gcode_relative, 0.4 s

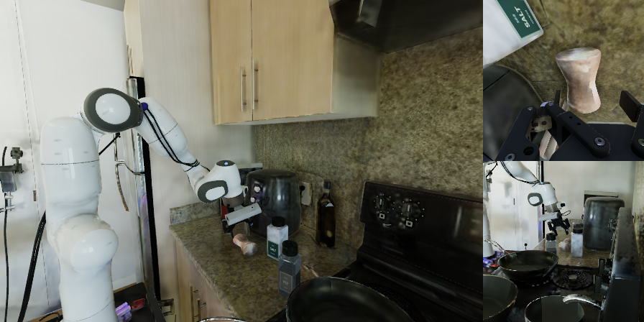R 539 23 93, 29 12 -95, -91 35 -23, 80. Camera 27 -648 530, 61 78 -14, 79 -62 -2

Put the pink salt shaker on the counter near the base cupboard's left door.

G91 G1 X10.7 Y3.7 Z-36.2 A-0.3 B0.2 C0.0 S80.8
